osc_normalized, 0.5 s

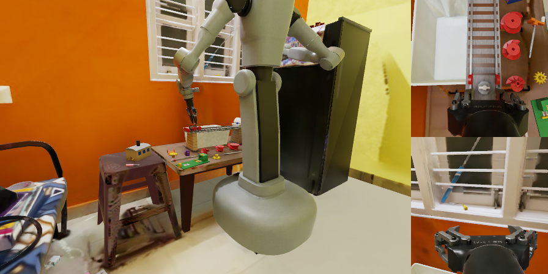R 419 -347 641, 93 25 -28, 26 -97 -1, 102. L 396 203 206, -2 -24 -97, -100 3 1, 49. Camera -814 885 450, 81 -53 -25, -54 -84 1

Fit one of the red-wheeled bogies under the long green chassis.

[0.000, 0.000, 0.000, 0.000, 0.000, 0.000, -1.00, 0.001, -0.018, -0.059, 0.000, 0.000, 0.000, 0.07]
